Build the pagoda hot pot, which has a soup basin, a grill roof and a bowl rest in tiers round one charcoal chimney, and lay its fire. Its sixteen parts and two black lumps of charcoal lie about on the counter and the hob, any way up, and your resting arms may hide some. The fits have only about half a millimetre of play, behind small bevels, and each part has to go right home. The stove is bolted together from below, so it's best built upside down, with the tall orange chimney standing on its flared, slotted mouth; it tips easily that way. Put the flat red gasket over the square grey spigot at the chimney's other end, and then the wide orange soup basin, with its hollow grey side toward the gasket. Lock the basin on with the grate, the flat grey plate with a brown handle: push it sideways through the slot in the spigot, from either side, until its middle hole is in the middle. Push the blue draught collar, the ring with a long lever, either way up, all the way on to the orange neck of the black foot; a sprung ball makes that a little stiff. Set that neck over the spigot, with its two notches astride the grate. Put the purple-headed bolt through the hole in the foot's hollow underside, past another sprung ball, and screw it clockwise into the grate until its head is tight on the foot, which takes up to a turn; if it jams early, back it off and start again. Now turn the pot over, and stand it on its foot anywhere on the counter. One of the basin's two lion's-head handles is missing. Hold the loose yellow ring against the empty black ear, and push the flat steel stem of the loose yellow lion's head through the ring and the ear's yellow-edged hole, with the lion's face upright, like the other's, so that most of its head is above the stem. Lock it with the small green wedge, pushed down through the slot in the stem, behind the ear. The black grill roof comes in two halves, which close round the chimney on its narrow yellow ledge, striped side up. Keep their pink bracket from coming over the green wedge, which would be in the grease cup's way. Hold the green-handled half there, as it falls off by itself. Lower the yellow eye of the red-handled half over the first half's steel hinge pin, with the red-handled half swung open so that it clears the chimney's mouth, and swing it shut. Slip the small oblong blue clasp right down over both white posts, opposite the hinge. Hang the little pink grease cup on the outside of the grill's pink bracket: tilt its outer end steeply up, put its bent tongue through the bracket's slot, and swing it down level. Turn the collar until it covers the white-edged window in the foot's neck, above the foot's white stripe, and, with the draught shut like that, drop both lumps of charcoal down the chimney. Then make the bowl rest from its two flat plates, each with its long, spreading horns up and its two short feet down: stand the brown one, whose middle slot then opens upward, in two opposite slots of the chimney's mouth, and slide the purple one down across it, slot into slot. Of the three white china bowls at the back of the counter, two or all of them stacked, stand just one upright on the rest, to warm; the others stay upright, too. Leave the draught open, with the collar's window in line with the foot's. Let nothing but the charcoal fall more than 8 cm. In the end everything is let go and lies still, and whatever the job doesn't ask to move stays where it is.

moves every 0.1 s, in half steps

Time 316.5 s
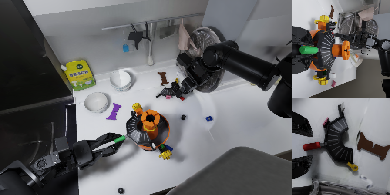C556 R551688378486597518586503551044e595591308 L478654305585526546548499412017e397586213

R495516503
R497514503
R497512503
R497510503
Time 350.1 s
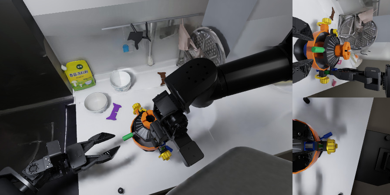C556 R515655301500600502412501453022e593559304 L474653302585525547549499413042e397588207

R500500500500500500528
R500500500500500500523
R500500500500500500510
hold
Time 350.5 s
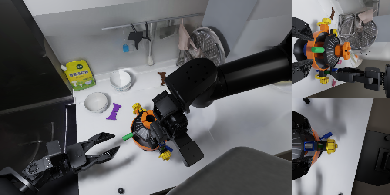C556 R515655301500600502412501453046e593559304 L474653302585525547549499413042e397588207

hold
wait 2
R500480500
R500462500
R498432501
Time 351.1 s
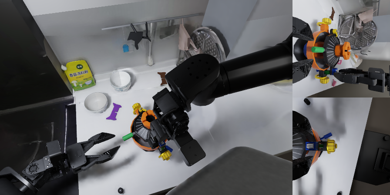C556 R516650300501600501412502453047e594557303 L474653302585525547549499413042e397588207

R499414504
R497442505
R497480505
hold
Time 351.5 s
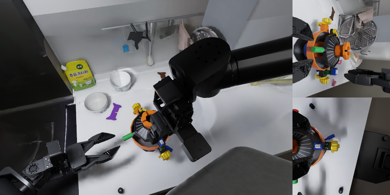C556 R515641300500600502412501453047e596553302 L474653302585525547549499413042e397588207

hold
R503498503e506502499
R512496511501500502500e519504498
R520496519503500507500e536506496
R532498528504500509500e551510492
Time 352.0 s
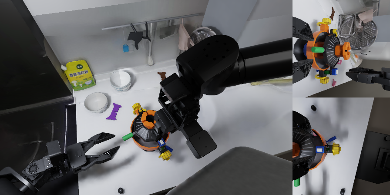C556 R518641303498600503412499453047e601555301 L474653302585525547549499413042e397588207

R545500537506500510500e564516488
R556500542505500512500e578522481
R567502540507500512500e588528474
R579506541509502512500e595534465
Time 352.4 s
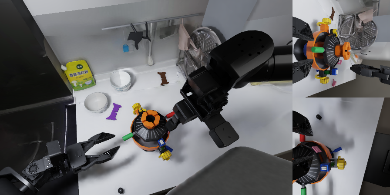C556 R531641312489599510412495452047e617559296 L474653302585525547549499413042e397588207

R586512535509502512500e599540454
R596516531510502511500e602546444
R602522522510502511500e600552431
R605528515510504511500e597558420
